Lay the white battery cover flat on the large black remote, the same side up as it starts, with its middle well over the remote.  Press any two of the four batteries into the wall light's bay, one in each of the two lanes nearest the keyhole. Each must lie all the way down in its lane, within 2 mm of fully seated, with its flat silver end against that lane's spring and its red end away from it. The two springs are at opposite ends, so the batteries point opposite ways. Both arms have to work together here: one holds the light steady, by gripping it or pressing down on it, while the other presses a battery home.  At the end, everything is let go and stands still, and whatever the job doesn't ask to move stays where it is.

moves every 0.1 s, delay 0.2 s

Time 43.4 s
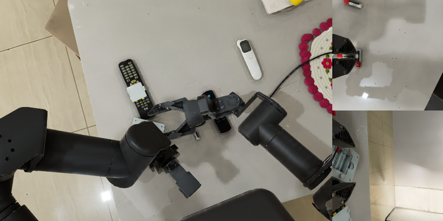C579 R485746288407528476476501597065e602706242 L497747260509599490419502441009e429628255

R503513490 L470495507503537503491e502479496
R502514495 L474497513503535503491
R501511497 L481499523503529502491
R500508498 L485500530503524501491
R500507499 L491502535502516501491
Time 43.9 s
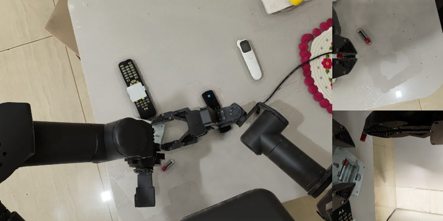C579 R487750283407528476475501597065e604706238 L486744263502600492400502498009e430618253

R500507499 L495503537501509502491e509511509
R500507499 L500505533501505501491e504518508
R500507499 L504507527
R500506499 L503507518
R501505499 L501507512
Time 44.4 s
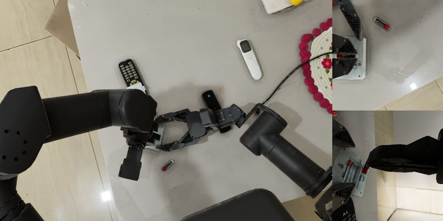C579 R486753283407528476475501597065e603707238 L483746280499600494402500521009e435621258

R501505499 L500504505e495511500
R501505498 L500502502e494509498
R501505498
R501506498
R501505499
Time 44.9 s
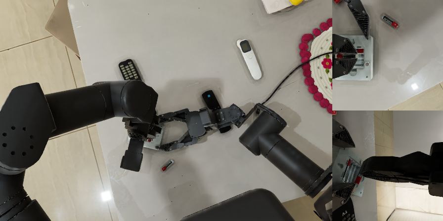C579 R486753283407527476475501597065e602707239 L483748283499600494402500521009e436625259

R502505499
R502505499
R502505499
R502505499 L500503499
R502505499 L501507498
R502505499 L501507497
R502505499 L500508498e493514498
R502505499 L499510499e492517498
R502505499 L501507498
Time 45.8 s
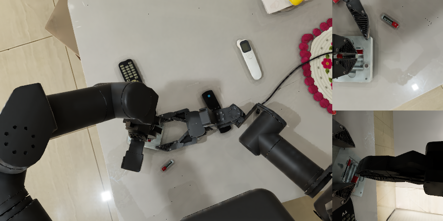C579 R486753283407527476475501597065e602707239 L483751283498600494402499521009e436627259

R502505499 L501504501
R502505499 L501504504
R502505499 L502503503
R502505498 L501502503e496509498
R502505498 L501501503501500500514e495508498
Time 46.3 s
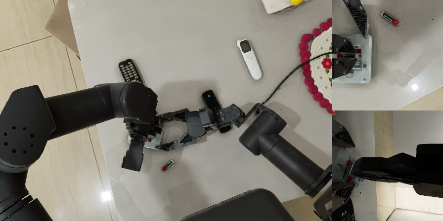C579 R486753284407527476475501597065e602707239 L483753283499600494402500521009e435631259

R502505498 L501501503
R502505498 L500500502
R502505498 L500500500500500500495
R502505498 L500500500500500500491
R502505498 L500500500500500500493
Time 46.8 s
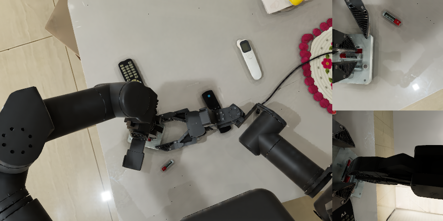C579 R486753284407527476475501597065e602707239 L484754284499600494402500521020e434633259

R502505498
R502505498
R502505498
R502505498
R502505498 L500496499
R502505498 L500492499
R502505498 L499492500502500499500
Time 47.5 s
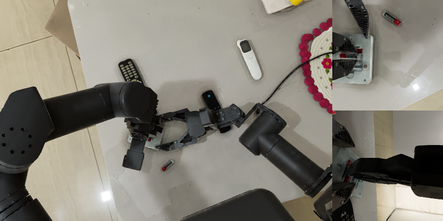C579 R486753284407527476475501597065e602707239 L484753284499600494402500521013e433633258

R502505498 L499495501503500499500
R502505498 L498499499504500499487
R502505498 L497501499504500499487e487505491
R502505498 L498504497502500500492e492507494
R502505498 L501506498
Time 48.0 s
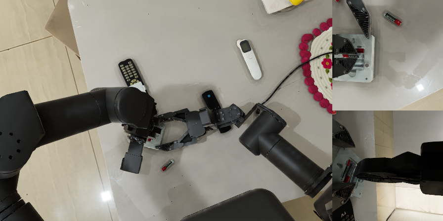C579 R486753284407527476475501597065e602707239 L482751284500600500402500521000e430632256

R502505498 L502504499
R502505498 L501504500
R502505498 L501505501
R502505498 L501506501
R502505498 L501506500
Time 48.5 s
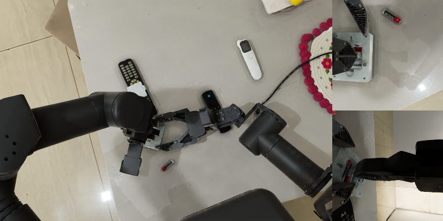C579 R486753284407527476475501597065e602707239 L483753284500600501402500521000e429634255

R502505498 L500506500
R502505498 L500506500
R502505498 L499505500
R502505498 L499502499
R502505498 L499502499
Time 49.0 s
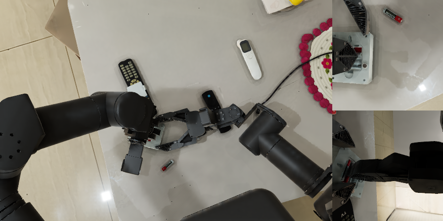C579 R486753284407527476475501597065e603707239 L483755284500600501402500521000e430635256

R502505498 L499502499
R502504498 L499502499
R502504498 L499502499
R502505498 L499502499
R502505498 L499502499
R502503498 L499496499
R502501498 L499490499
R504494499 L498481499
R506487500 L497475500
R517473504500500500505 L489467500500500500540
R527464507501500501505 L482462498500500500540
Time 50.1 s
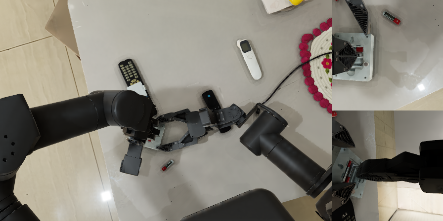C579 R488751283407529476475502597065e606705238 L483749283500600500402500521000e428631254

R533470509 L483467499501500500540
R534479507 L487476499501500500534e486488485
R521490504 L493488499500500500522e492496491
R506496501 L499496500500499499512
R499496499
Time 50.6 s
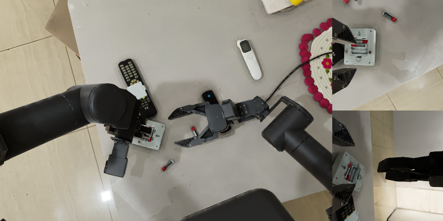C579 R501740286407529476475501597069e616701237 L476736282500600500402500521051e422623248

R499496499
R499496499
R499496499
R500497500
hold
